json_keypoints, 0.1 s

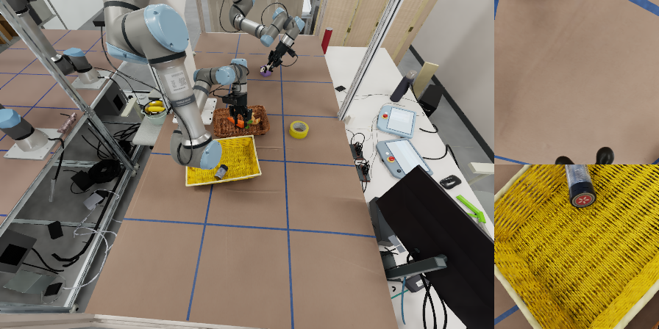R 333 -288 168, 3 -39 -92, -83 51 -24, 63. L 491 258 188, -53 -24 -81, 42 -91 -1, 39. Camera 419 -1138 999, -4 57 -82, 100 6 0
{"right": {"points": [329.5, -241.1, 278.2, 367.5, -308.8, 177.7, 298.5, -266.6, 157.7]}, "left": {"points": [554.9, 286.6, 285.7, 503.3, 230.9, 188.1, 478.6, 285.0, 188.5]}}

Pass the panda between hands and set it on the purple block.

{"right": {"points": [306.3, -328.6, 243.3, 342.1, -414.4, 154.0, 258.4, -377.2, 134.0]}, "left": {"points": [553.8, 406.9, 289.9, 491.0, 374.9, 192.3, 484.4, 393.8, 192.4]}}
